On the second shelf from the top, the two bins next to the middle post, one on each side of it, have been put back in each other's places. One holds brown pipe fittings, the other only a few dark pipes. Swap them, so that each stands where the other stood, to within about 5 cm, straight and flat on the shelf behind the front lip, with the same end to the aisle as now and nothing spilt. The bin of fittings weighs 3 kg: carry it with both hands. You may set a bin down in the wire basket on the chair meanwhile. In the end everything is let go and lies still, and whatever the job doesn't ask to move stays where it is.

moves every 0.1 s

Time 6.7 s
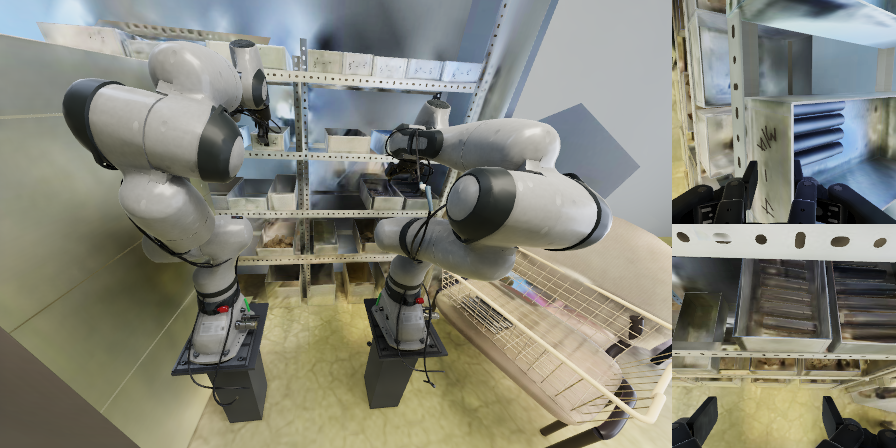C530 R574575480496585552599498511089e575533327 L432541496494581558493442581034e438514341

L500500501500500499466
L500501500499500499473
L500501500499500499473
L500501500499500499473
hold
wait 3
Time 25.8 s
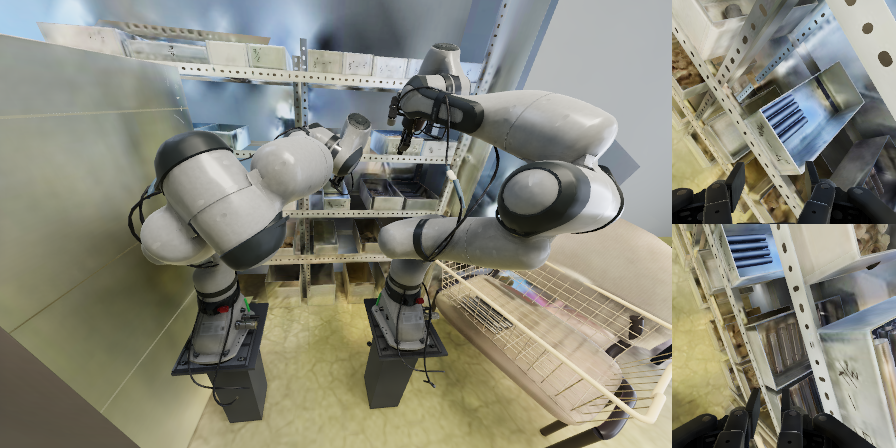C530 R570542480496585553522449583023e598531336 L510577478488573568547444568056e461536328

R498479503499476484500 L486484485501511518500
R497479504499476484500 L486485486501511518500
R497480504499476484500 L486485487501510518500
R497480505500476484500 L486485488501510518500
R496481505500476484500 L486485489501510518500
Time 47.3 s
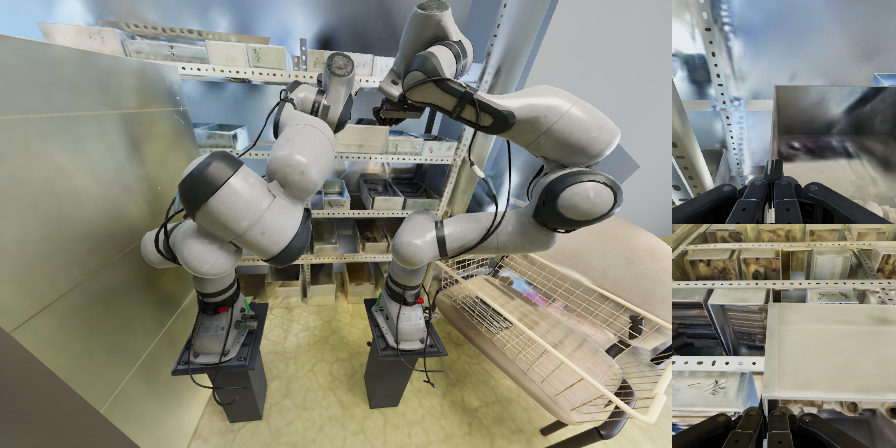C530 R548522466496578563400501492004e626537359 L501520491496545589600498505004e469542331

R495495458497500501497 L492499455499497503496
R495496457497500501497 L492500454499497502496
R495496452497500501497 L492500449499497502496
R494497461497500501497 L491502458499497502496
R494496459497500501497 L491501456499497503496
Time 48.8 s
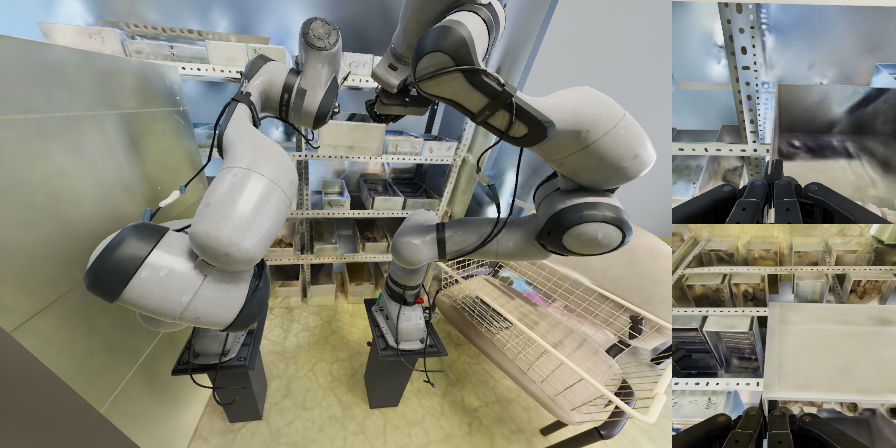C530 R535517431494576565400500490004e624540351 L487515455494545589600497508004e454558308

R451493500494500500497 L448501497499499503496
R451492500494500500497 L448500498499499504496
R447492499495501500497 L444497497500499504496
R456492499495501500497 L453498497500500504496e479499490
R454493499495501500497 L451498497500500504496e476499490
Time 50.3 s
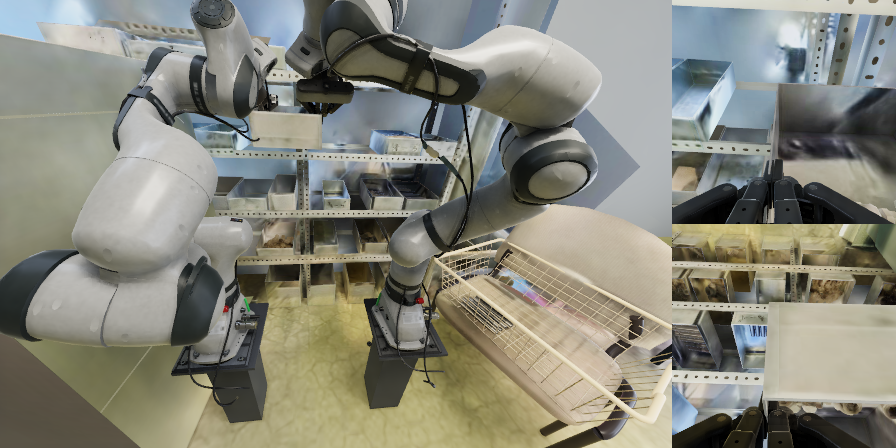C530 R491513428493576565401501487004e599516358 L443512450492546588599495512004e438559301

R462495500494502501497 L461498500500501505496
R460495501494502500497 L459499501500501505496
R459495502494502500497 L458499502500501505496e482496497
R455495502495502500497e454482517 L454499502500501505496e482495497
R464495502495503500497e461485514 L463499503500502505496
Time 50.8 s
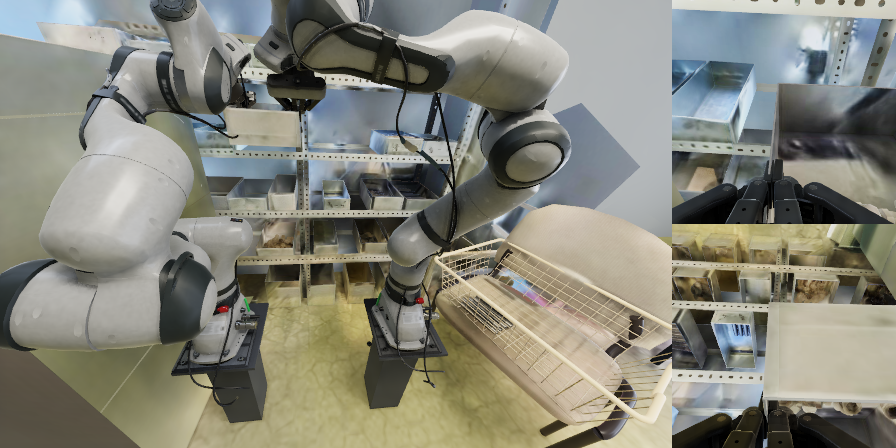C530 R474512426491576564401501485004e587510362 L425511449490546588599496513004e435559300

R466498512495504500497 L466502514500502505496
R468500521495504500497 L468504524500503505496
R468501528496504500497 L468505531500503505496
R474504539496504500497 L474508542499503505496
R481506546497505500497 L482510551499504505496
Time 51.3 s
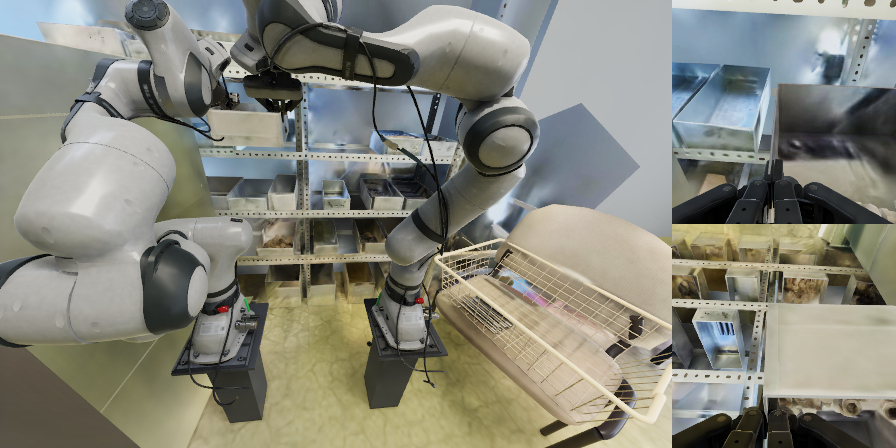C530 R461514432491578563401500485004e577507367 L413512454490545589599495513004e432555301

R489507552497505500497 L490512557498504505496
R496504542497505500497 L497509547498504505496
R499504543497505500497 L500509548498504505496
R499504543498504499497 L501509549498505505496
R499505546498503499497 L501509552499505505496
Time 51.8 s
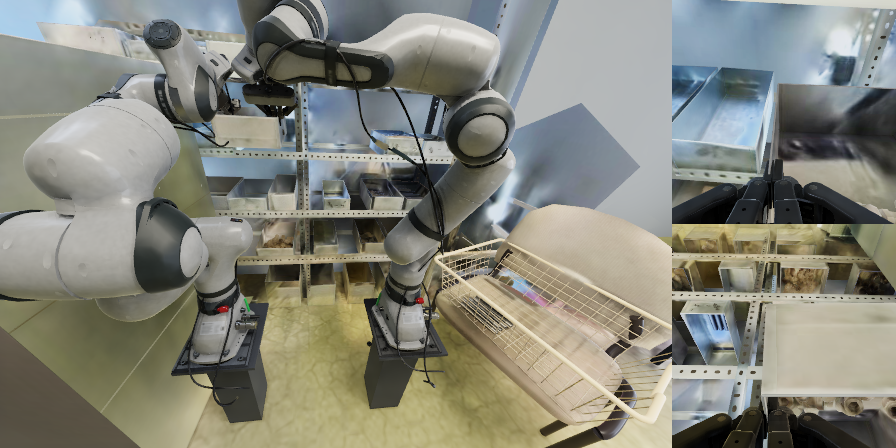C530 R457518446492578562401500488004e571505372 L408516469490545589599495514004e431543307

R501504539498503499497 L502508544498505505496
R501504537498503499497 L503509543498505505496
R502503533498503499497 L504508539498506505496
R503501530498503499497 L505505536498506505496
R504500527498502499497 L506504533498506505496
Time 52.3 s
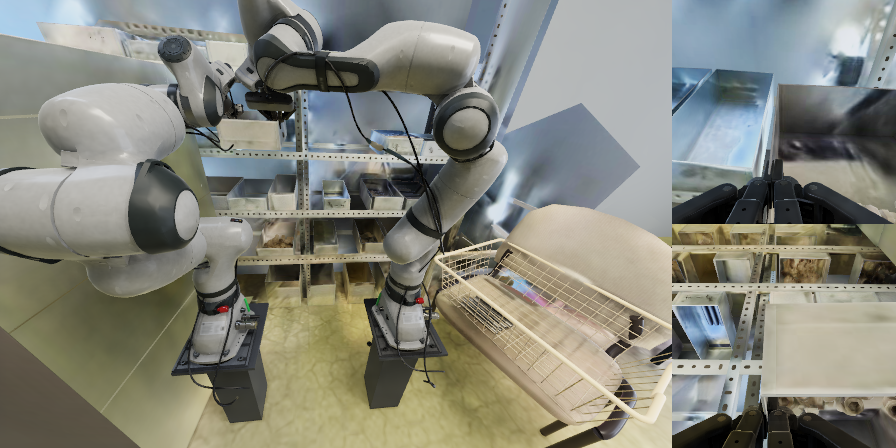C530 R454522458493578562401499489004e567504376 L405520480491545589599495513004e429533313

R505498524498502499497 L507502530498505505496
R506496519 L508500525499505505496
R507495517 L508498522499505505496
R507495515 L509498520499505505496
R507495514 L509498520498506505496
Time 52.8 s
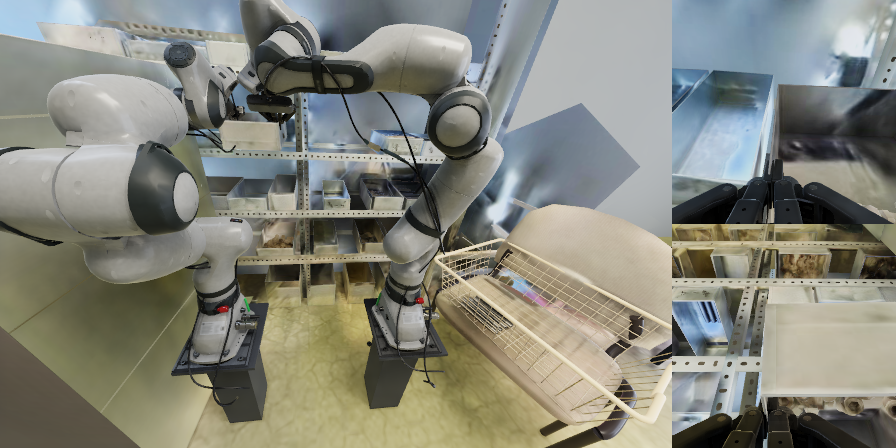C530 R453523463493578562401499490004e566504378 L404521485491545589599495513004e428529317

R507495515 L509499520498506505496
R507495515 L509499521498506505496
R508495514499502499497 L509499520499505505496
R508495512499502499497 L510498517499505505496
R509494509499502499497 L510498514499505505496
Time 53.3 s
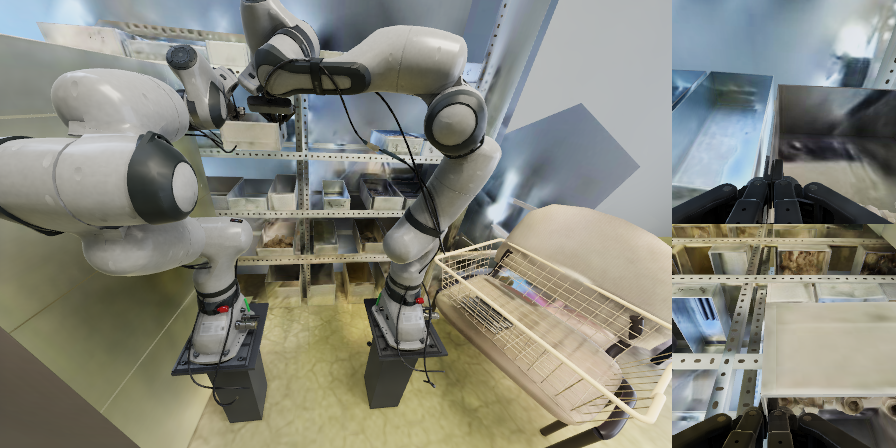C530 R452524465493578562401499490004e565504379 L404522488491545589599495513004e427526319

R510494507498502499497 L511497512498505505496
R510493506498502499497 L511497511498505505496
R510493505498502499497 L511497510498505505496
R510494505498502498497 L511497510498505505496
R510494505498502498497 L511498510498505505496
R510494505498502498497 L511498510498505505496
R510494505498502498497 L511498510498505505496
R510494505498502498497 L511498510498505505496
R510494505498502498497 L511498510498505505496
R510494505498502498497 L512498510498505505496
R510494505498502498497 L512498510498505505496
R513494504498502498497 L509497512498505505496
R515494502498502498497 L506497513498505505496
R515494502498502498497 L506497513498505505496
R515494502498502498497 L506498513498505505496
R515495502498502498497 L506498512498505505496
R515495502498502498497 L506498512498505505496
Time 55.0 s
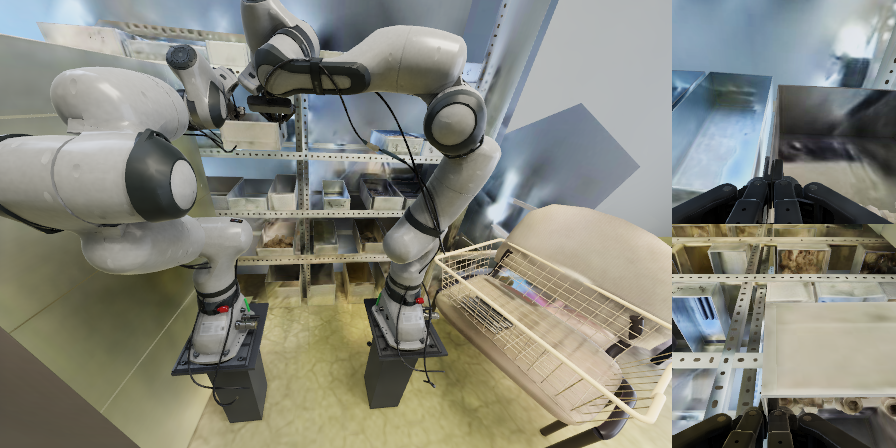C530 R452524466493578562401499490004e565504380 L404522489491545589599495512004e426526320

R515495502498502498497 L506497512498505505496
R515495502498502498497 L506497512498505505496
R515495502498502498497 L506497511498505505496
R516495502498502498497 L506497511498505505496
R516495502498502498497 L506497511498504505496
R516495502498502498497 L506497511498504506496
R516495502498502498497 L506497511498504505496
R516495502498502498497 L506497511498504505496
R516495502498502498497 L506497511498504505496
R513495504498502498497 L509497510498504505496
R510495505498502498497 L512497509498504506496
R508495506498502498497 L514497507498504505496
R505495508498502498497 L517497506498504505496
R502495509498502498497 L520497505498504505496
R502495509498502498497 L520497505498504505496
R503495509498503498497 L520497505498504505496
R504495508498503498497 L521497505498505505496
R504495508498503498497 L522497505498505505496
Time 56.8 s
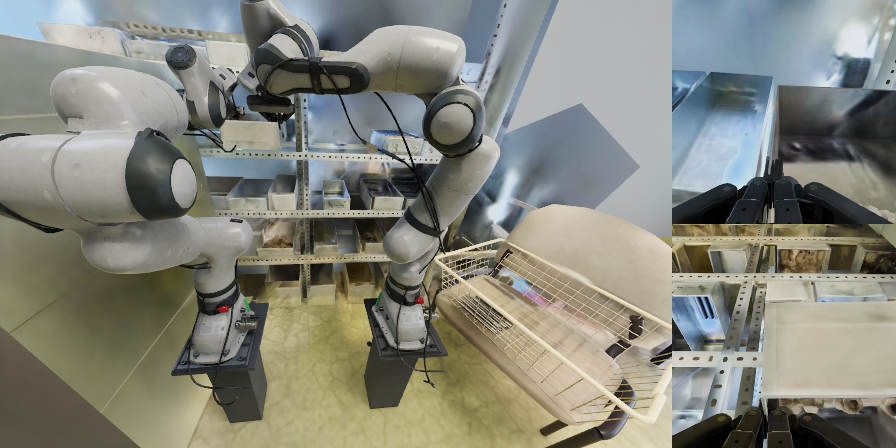C530 R452523466493578562401499489004e564504380 L403522489491545589599495512004e426526320

R503496508498502499497 L521498505498505505496
R501496508 L519498504499504504496
R498497507 L515499502499503503496
R494498506 L511500500499503502496
R491499505 L507501498
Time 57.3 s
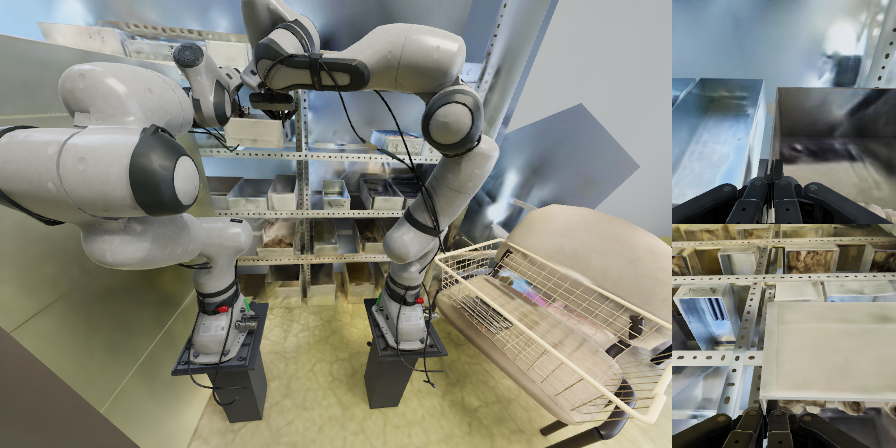C530 R455522467497579561400501493004e564504381 L407521491492545589600500509004e427524322

R490500504 L506501496
R490500503 L506501495
R490500503 L506501495
R490500503 L506501495
R490500503 L506501495
R490500503 L506501495
R490500503 L506501495
R490500503 L506501495
R490500503 L506501495
R490506512 L504507506
R490511521 L501513517
R490517533 L497518530
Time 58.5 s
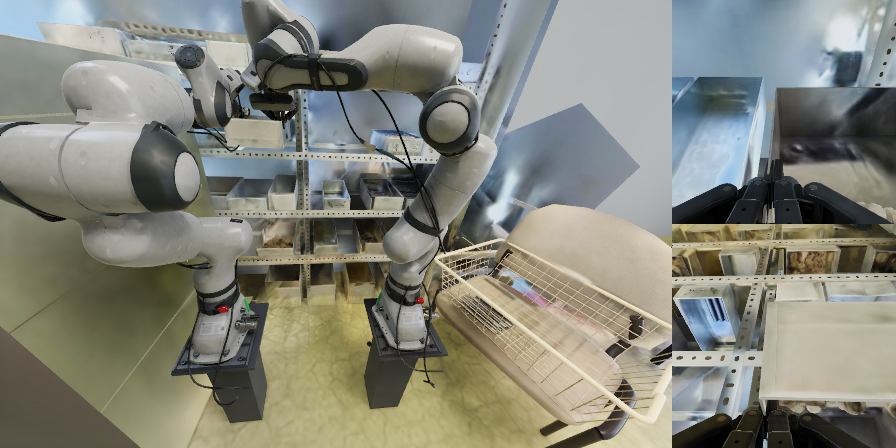C530 R455523469497580560400502493004e562503382 L407523493492546588600501509004e426522324

R490520541 L495520540
R492520543501498502497 L494520543
R492515546502498502497 L494515547
R493510547502499502497 L494509549
R493504542502499502497 L495503544
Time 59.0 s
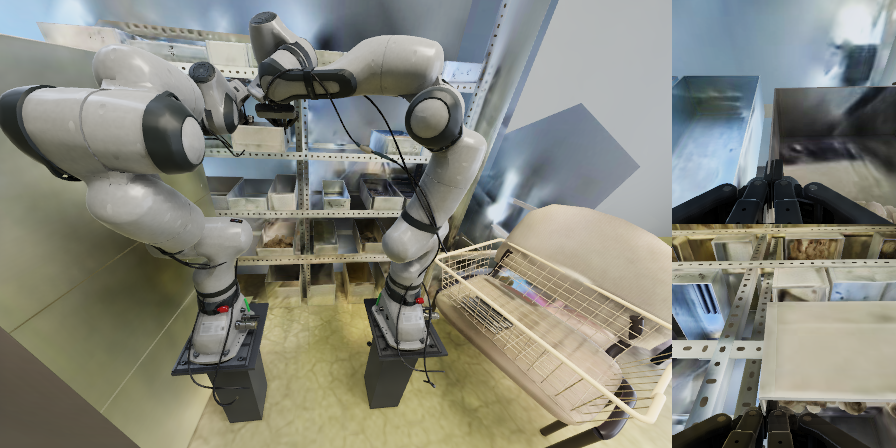C530 R453530485497580560400502493004e558504389 L405530508492547588600501508004e424513338

R492500543502499502497 L494499545
R491497545502498502497 L492497546
R490496540502498502497 L491496541
R489497542501498502497 L491496543
R488497543501498502497 L490497545
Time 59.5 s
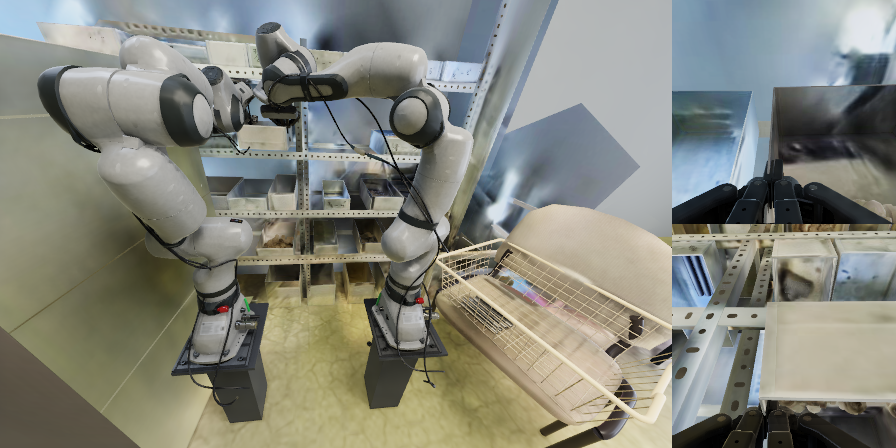C530 R452531500497580560400502493004e553505397 L404530524493547588600501507004e421506353

R489497538501498502497 L490497540
R490500532501499501497 L491499534502500501496
R491503526501499500497 L493502528502501503496
R494506515502499498497 L495505517502502505496
R496509506502499496497 L497508508502503507496
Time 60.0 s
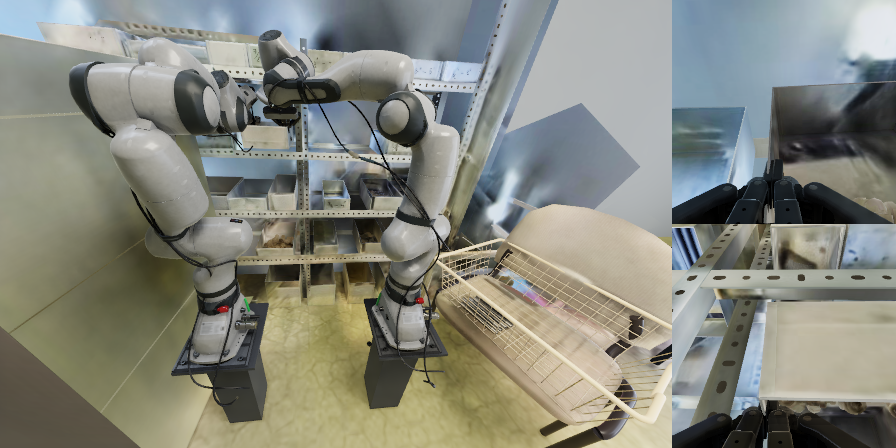C530 R451532512498580560400503493004e549507404 L403532536494547588600502506004e419504366

R499511500501499494497 L499509501502504508496
R500512496501499493496 L500509497501504509496
R500513494501499493496 L500509494501504509496
R500514492501499493496 L499509492501504509496
R500514491501499493496 L499509491502504509495
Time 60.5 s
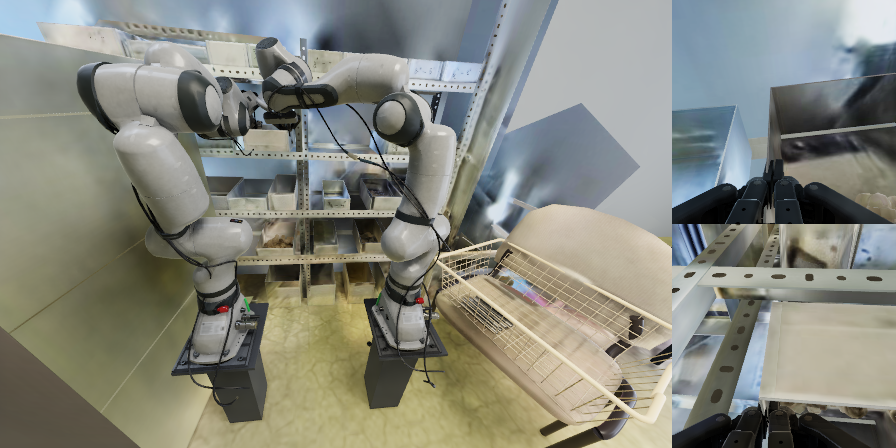C530 R451536514503579561401509493005e547507406 L403536539494548588600509502005e418503369

R500514490501499494496 L499509490502504509495
R500514490501499494495 L499509489502504508495
R500515489500499495495 L498510488501504508495
R500516488500499495495 L498512488501504507494
R500515488500499495494 L498511487500503506494
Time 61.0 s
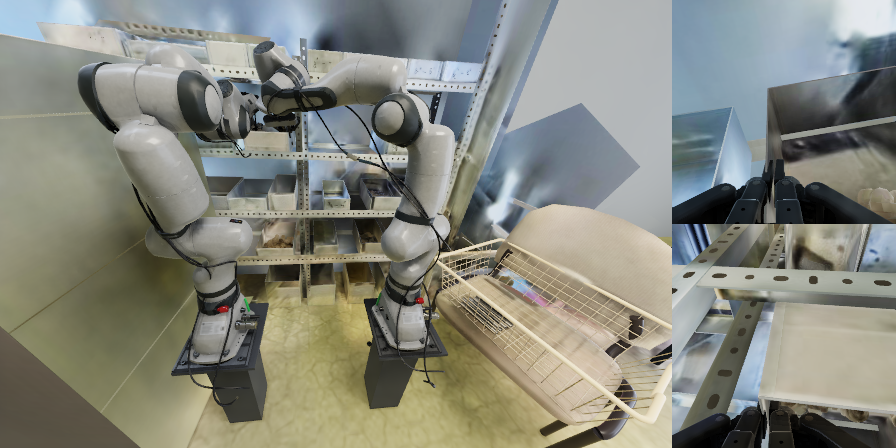C530 R451537515506578562401512493006e546508407 L403537539494546589599514500006e418503370

R501515488500499496494 L498511487500502505494
R501514488500499496494 L498511487500502504494
R501514488500499496494 L498511487500502504494
R501514488500499496494 L498511487500502504494
R501514488499499497494 L498511487500501504494
R501512488 L498511487
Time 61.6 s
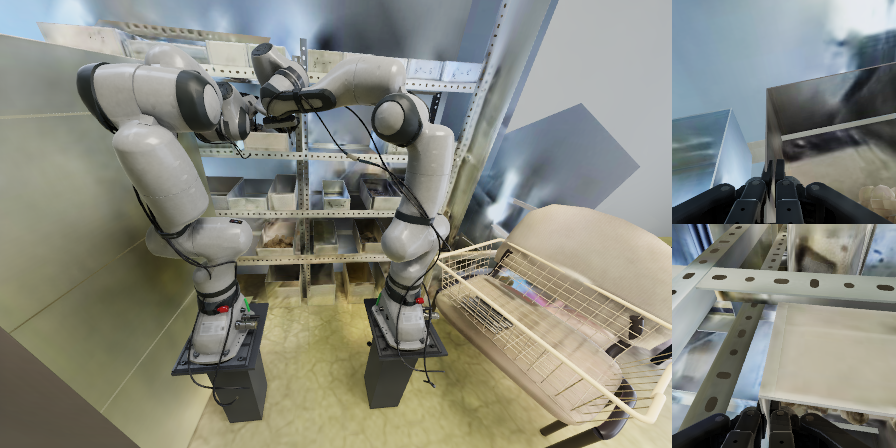C530 R451538514507577563401514493007e546508406 L403537539494545589598517498007e417503370

R501512489 L498511487
R502512489 L499510489
R502512491 L500510491
R502512494 L500510494
R502512497 L500510497
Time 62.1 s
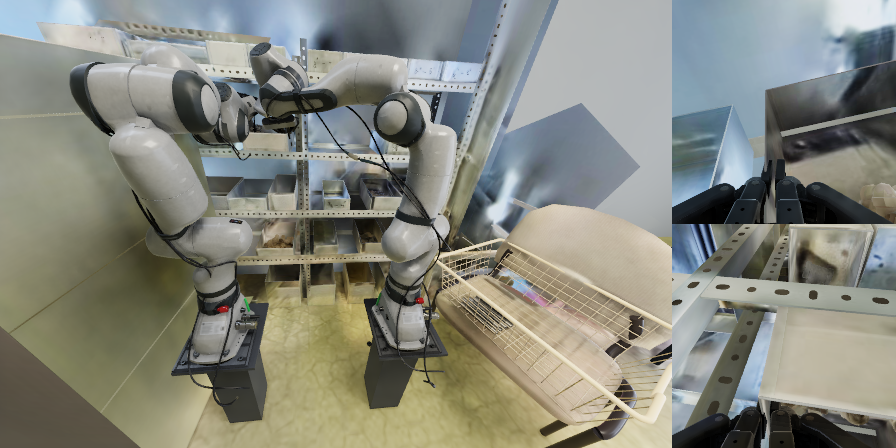C530 R451538512507577563402516492007e547507405 L403537536493544590598519498008e418503367

R502512499 L500510500
R502512500 L500510501
R502512500 L500510501
R502512500 L500510501
R502512500 L500510501
R502512500 L500510501
R502512500 L500510501
R502512500 L500510501
R502512500 L500510501
R501505500 L501503500
R500498500 L501497500
L501497500
L501497500
L501497500
L501497500
L501497500
L501497501
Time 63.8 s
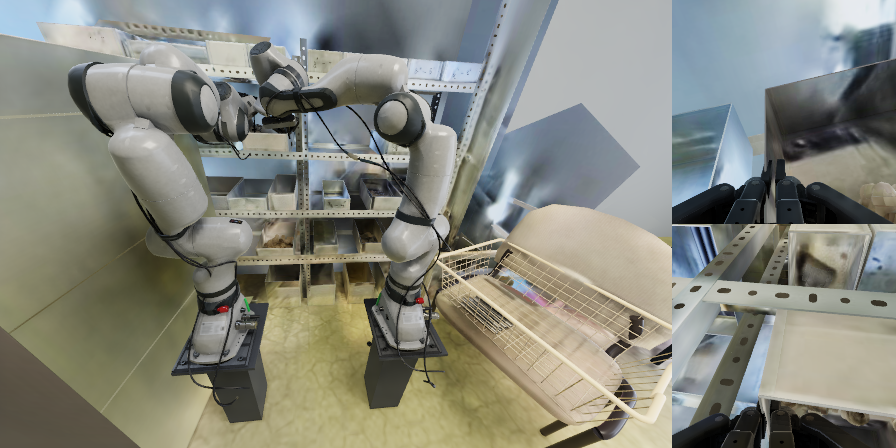C530 R451538511507578562401515492007e547507405 L403537535493545589598519498008e418504366

R499498502 L500497502
R499498503 L500497503
R498498503 L500497503
R498498503 L500497503
R498498503 L500497503
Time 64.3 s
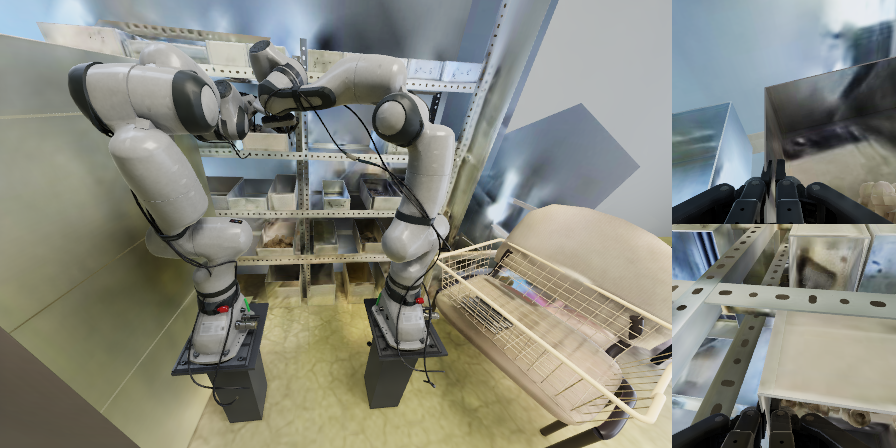C530 R451538511508579561401515493007e546508406 L403537535493546588598519498008e418504366

R498498503 L500497503
R498498503 L500497503
R498498503502499500514 L500497503501500499517
R498498503502499500514 L500497503501500499517
R498498502502499500513 L500497503501500499516
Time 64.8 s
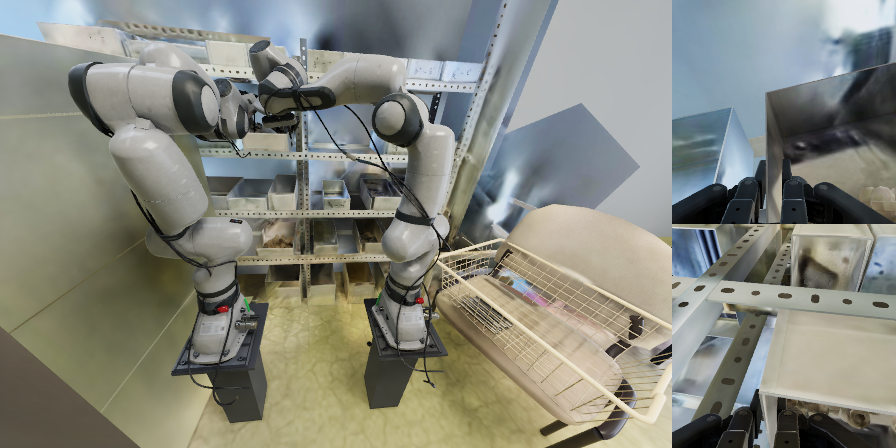C530 R451538511508579561402517491019e546508406 L403535536493545589598519498021e418504366

R498499501 L499503502500500499507
R498499500 L499510500
R498499500 L499511500
R498499499 L499511500
R498500499 L499509499
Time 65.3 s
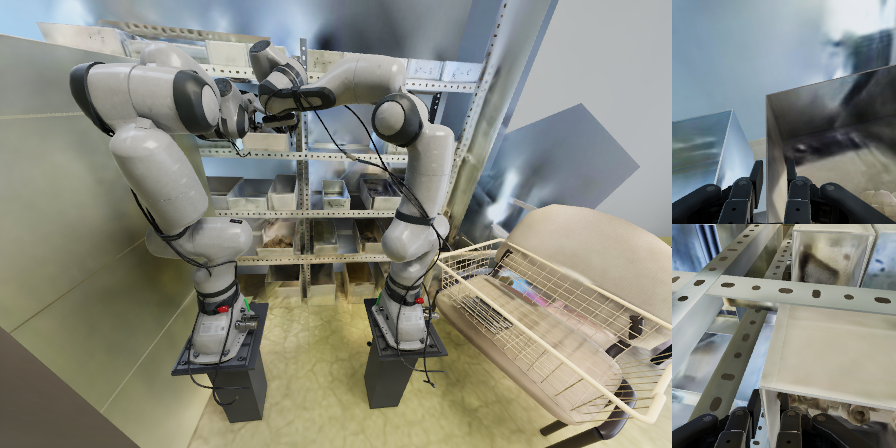C530 R451537512508578562402517491021e546508406 L403536536493546589598519498025e418503367

R499501498 L499505499
R500501498 L500502498
R501502498 L500499499
R501496496 L502499484501499497500
R502489493 L503499470501497495500
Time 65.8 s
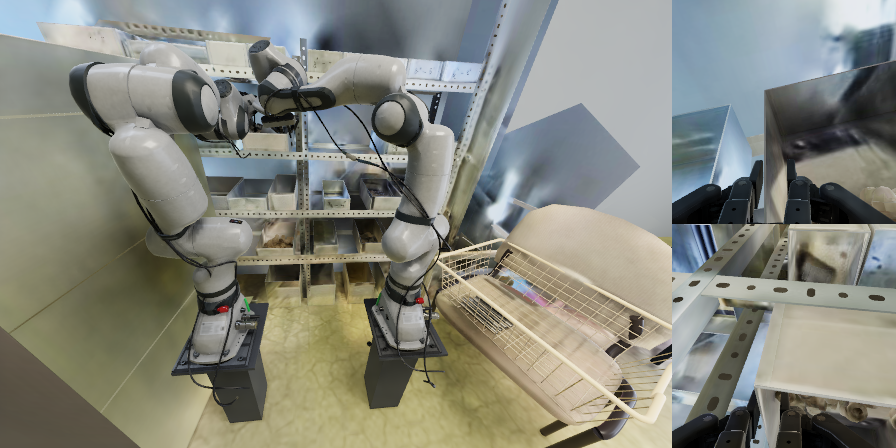C530 R451537512507578562402516492021e546508406 L403537536493546588598518498025e418503367

R502482487 L504498455501496493500
R503476483 L504497445501496493500
R504475482 L505498446501496494500
R507475477 L505497444500497494500
R508476474 L506495443499497494500
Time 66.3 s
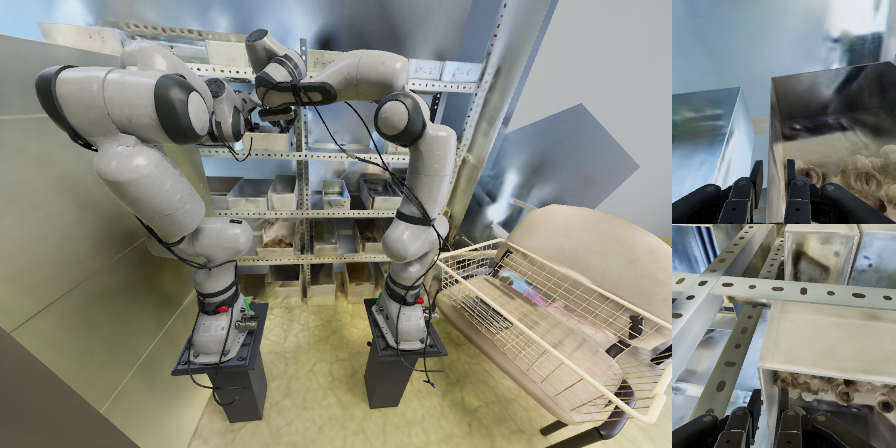C530 R449531508506577564401514491021e546507404 L404535523493544589599511502025e419506353

R508479473498502499500 L506494446499497494500
R510481470497501500500 L507489446499497495500
R512484468497501502500 L507485446499497495500
R513486465497501503500 L507482445499497496500
R513492470496501502500 L506486457500498497500
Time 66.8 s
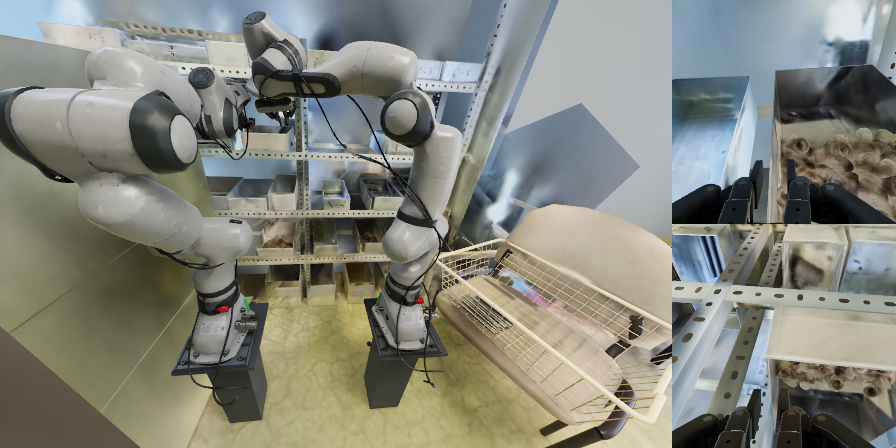C530 R450523499503576564401512491021e549506400 L406530505494545589600504505025e422515334

R517496467496501502500 L507490456
R519499465496501503500 L508494454499498498500
R521500462496501503500 L509495450499498498500
R519501468496501503500 L508496459
R522500468497501504500 L512497456499497499500e522539463
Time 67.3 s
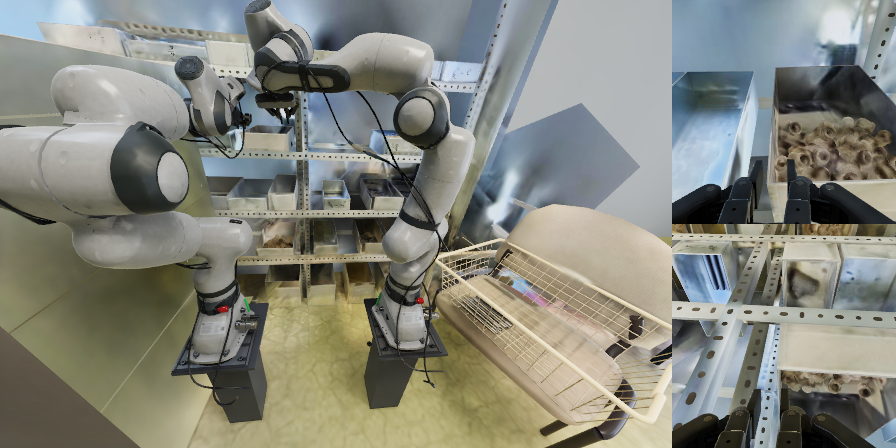C530 R453520490501577563401508492021e555504393 L408527491495545589600500506025e423525320

R524500468497501505500 L515499455499496498500e524543464
R526499466497501506500 L518500451499495497500
R522500474497500505500 L512500461499495499500
R531501480497501504500 L519508469499493496500
R539503486497501504500 L526516477498490493500
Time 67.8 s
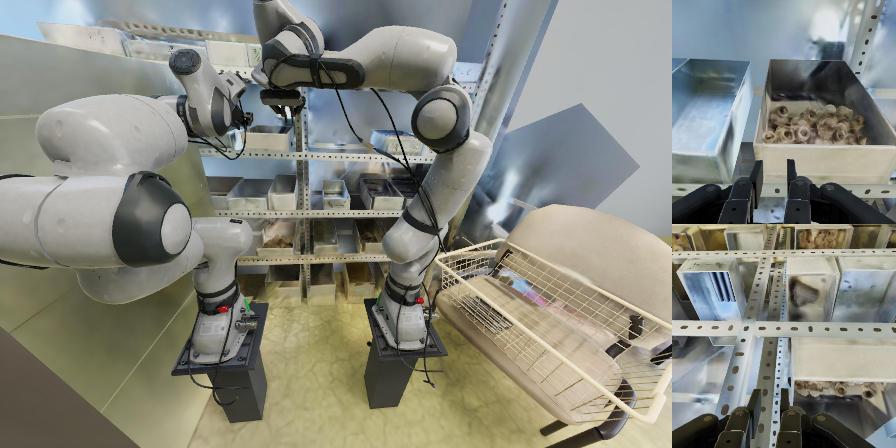C530 R460519481499578563400503494021e562503385 L415527478495546589600495508025e427537310

R546504490497502504500 L535523482497488491500
R537504491498501503500 L525518487497490494500
R538504492498500503500 L525519490497489494500
R540504493498499503500 L526520493497488492500
R545505495498500503500 L533524495496487490500
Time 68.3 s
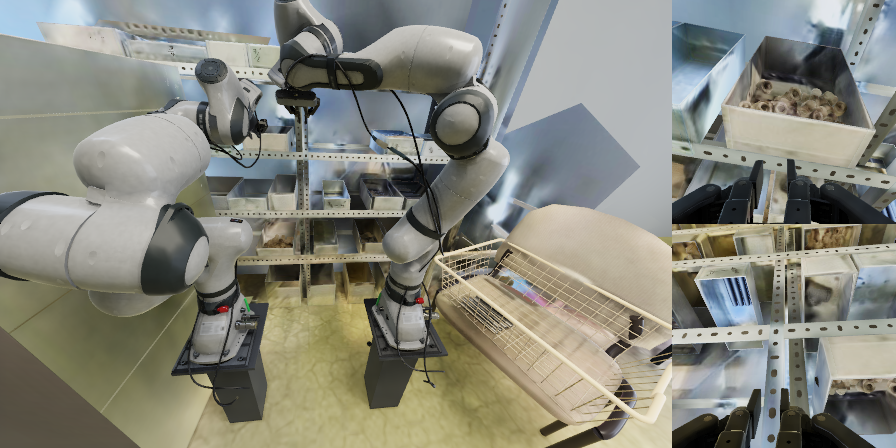C530 R473518481499578563400499499021e571504377 L428534475492550586597483518025e434543308

R537504495498499502500 L526519496497489493500
R538504494498499502500 L526519496497488493500e535516503
R538504494497499502500 L528520496497487492500e535516503
R543504495497499503500 L534523496496486490500
R534504495497498502500 L526517498497489493500
